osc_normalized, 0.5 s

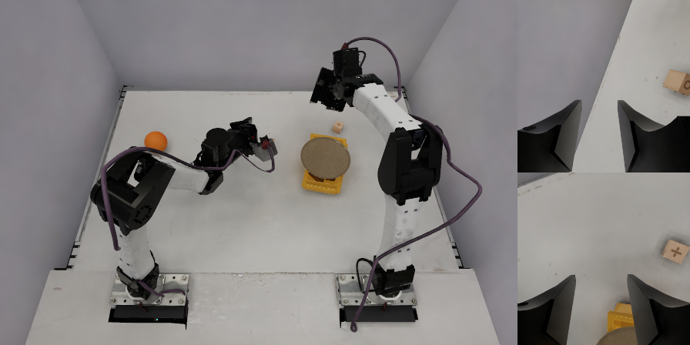R 551 -187 153, 68 11 -73, -15 -95 -28, 55. L 449 35 159, 76 -64 -13, -43 -35 -83, 41. Camera -115 15 870, 49 0 -87, 0 -100 0

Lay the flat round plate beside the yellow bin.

[-0.003, -0.001, 0.007, 0.000, 0.000, 0.000, -0.21, -0.144, -0.363, -0.220, 0.256, -0.344, -0.306, 0.13]
